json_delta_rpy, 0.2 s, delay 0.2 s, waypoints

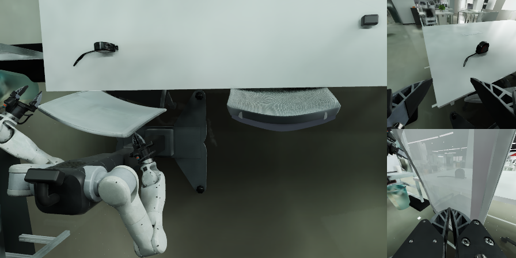R 129 -104 46, 82 48 -30, 51 -86 0, 0. L 360 397 148, 76 -33 -56, -39 -92 2, 80. Camera 322 -642 1306, -12 18 -98, -1 -98 -18

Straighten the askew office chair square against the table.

{"right": {"position": {"x": 19.3, "y": 19.7, "z": -0.9}, "rotation": {"roll": 0.2, "pitch": -0.2, "yaw": -0.3}}}
